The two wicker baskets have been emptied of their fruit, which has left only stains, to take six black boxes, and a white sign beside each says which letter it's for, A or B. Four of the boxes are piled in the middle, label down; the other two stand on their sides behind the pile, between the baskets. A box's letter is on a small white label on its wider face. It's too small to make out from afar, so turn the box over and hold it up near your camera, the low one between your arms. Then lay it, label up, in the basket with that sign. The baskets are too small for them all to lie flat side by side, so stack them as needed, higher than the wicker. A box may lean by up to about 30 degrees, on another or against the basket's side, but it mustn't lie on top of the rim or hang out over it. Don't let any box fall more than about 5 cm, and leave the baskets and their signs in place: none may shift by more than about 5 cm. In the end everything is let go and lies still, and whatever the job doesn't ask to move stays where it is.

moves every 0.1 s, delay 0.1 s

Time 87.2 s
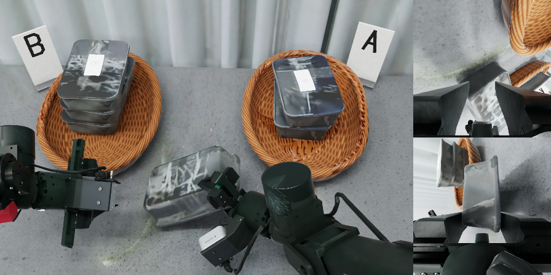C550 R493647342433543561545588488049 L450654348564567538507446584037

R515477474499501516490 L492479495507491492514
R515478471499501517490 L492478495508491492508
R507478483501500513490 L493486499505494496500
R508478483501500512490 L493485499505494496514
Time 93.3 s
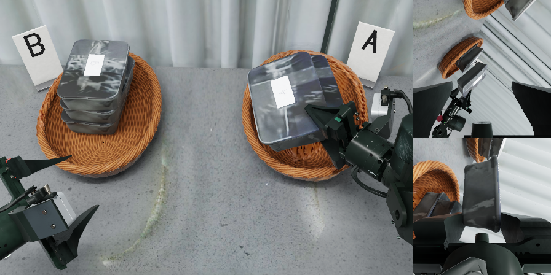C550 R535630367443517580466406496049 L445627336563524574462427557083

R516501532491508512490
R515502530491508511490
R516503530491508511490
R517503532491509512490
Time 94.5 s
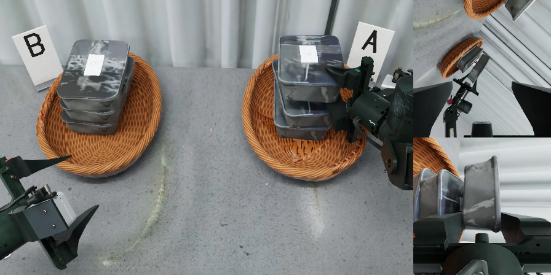C550 R545634392455517588497402518049 L445627336563524574462427557083

R502507501499501500506
R501503504492501497523
R499503506484501493518
R498506506479501490517
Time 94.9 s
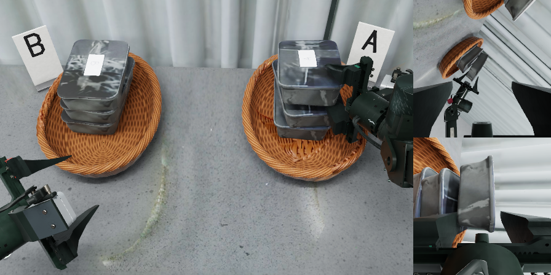C550 R546634393455522587496403522068 L445627336563524574462427557083

R497511505477501489508
R497519503475501489500
R499526502474501489500
R503528493481501493500
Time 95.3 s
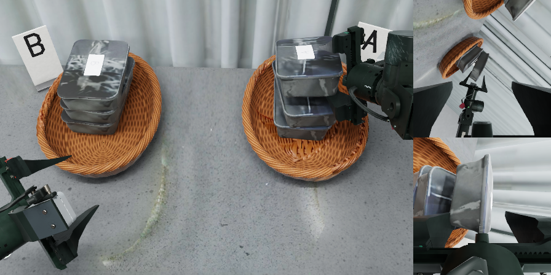C550 R544631397460545580484411543080 L445627336563524574462427557083

R506524485489501496500
R508515483495500498500
R511504482
R513496480
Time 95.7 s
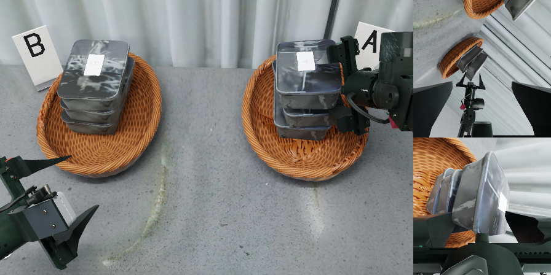C550 R545636392462557573480418553080 L445627336563524574462427557083

R512493478
R510487472501502501500
R509483466502504502500
R507481466504505503500
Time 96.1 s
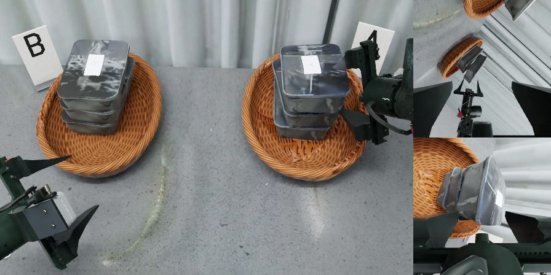C550 R550631382463555575481416551080 L445627336563524574462427557083

R506483468505506503500
R505489471505506503500
R504495482502504502500
R504497486502504501500
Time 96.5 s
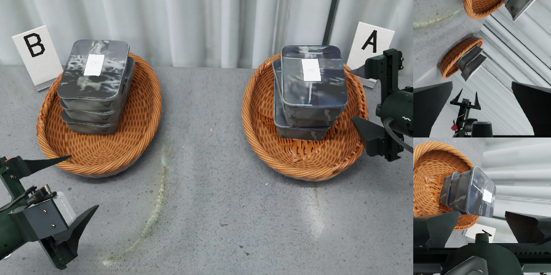C550 R551623371465547581487412545080 L445627336563524574462427557083

R504499484502505501500
R504497484502505502500
R504497487502504501500
R504500489501504501500
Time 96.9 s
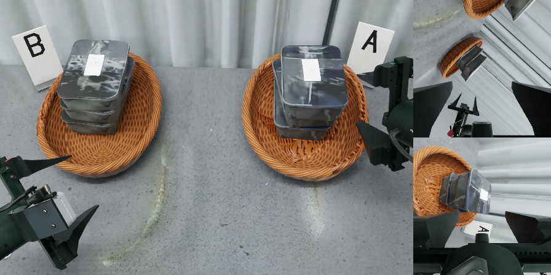C550 R551620365467542585490409541080 L445627336563524574462427557083

R504502491500503501500
R504502493499503501500
R503502493499503501500
R503502493500503500500
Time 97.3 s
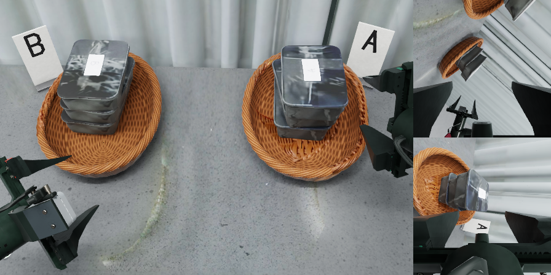C550 R552618361469539587492408539080 L445627336563524574462427557083

R503502493
R503503496
R502505498
R503506499
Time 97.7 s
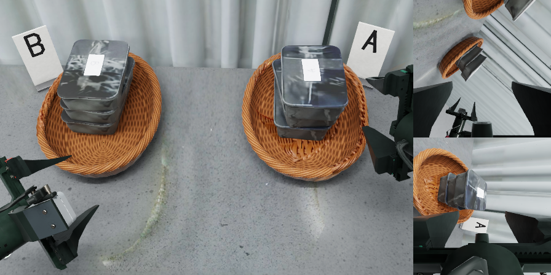C550 R552617359470537588493407537080 L445627336563524574462427557083

R503506499
R503506499
R502506499
R502505499
R501503500
R500502500
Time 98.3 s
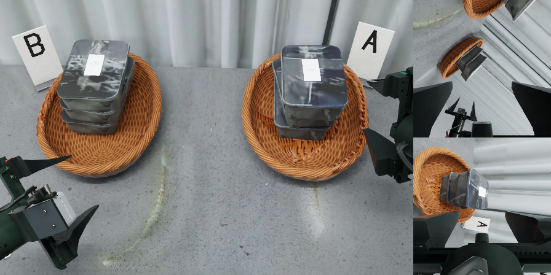C550 R552618359471538587493408538080 L445627336563524574462427557083

hold
hold
hold
hold
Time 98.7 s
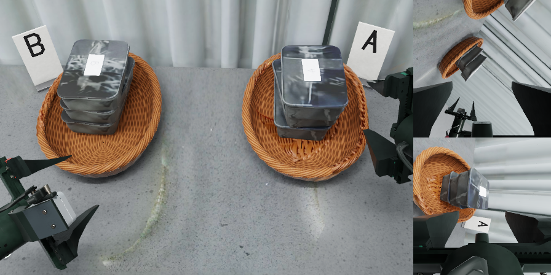C550 R552618359471539587493408539080 L445627336563524574462427557083

hold
hold
hold
hold
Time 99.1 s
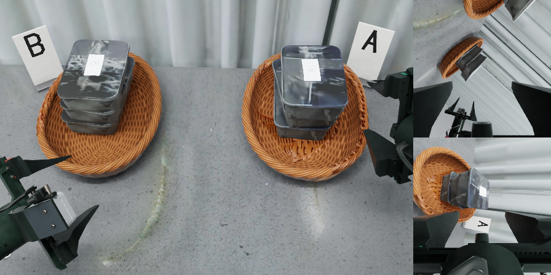C550 R552618359471539587493408539080 L445627336563524574462427557083

hold
hold
hold
hold
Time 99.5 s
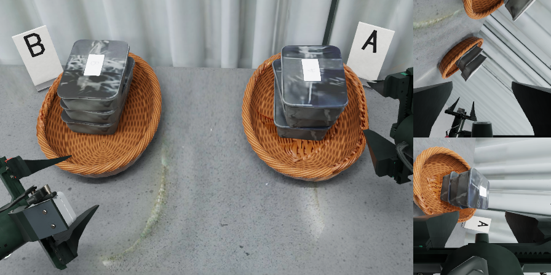C550 R552618359471539587493408539080 L445627336563524574462427557083

done
